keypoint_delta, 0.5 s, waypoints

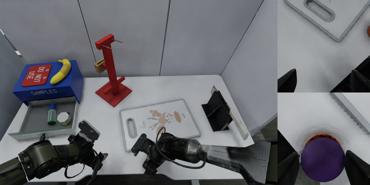R 46 658 174, -12 99 8, 55 0 84, 56. L -154 547 183, 32 87 38, 76 0 -64, 69. Camera 699, -1 78 63, 100 2 0

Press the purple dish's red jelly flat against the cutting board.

R493504505501500504496500496 L500500500503500497496500503
